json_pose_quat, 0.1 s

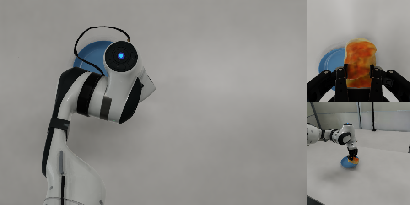R 644 -80 98, 2 3 -100, -100 1 -2, 42. Camera 464 -177 1195, 11 1 -99, 8 -100 0
{"arm": {"position": [0.644, -0.080, 0.098], "rotation": [0.021, -0.702, 0.711, 0.003], "gripper": 0.042}}

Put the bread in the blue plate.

{"arm": {"position": [0.662, -0.042, 0.094], "rotation": [0.000, -0.693, 0.721, -0.002], "gripper": 0.002}}
